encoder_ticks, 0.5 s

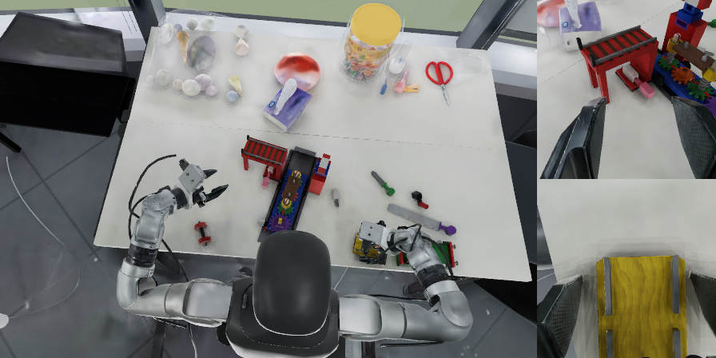R joints -10 -82 22 -9 26 10 57, 202 -216 14, 10 49 -87, 98 -21 -1, 77. L joints -6 61 21 -21 -49 39 -44, 296 178 159, 63 -68 -38, -73 -68 0, 45. Camera -41 37 993, 39 2 -92, 9 -100 2
1935,1121,2302,1942,2344,2162,2697,77,1984,2745,2289,1811,1488,2488,1550,45

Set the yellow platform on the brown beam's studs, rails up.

1929,1128,2308,1942,2337,2166,2691,74,1984,2745,2289,1811,1488,2488,1550,46
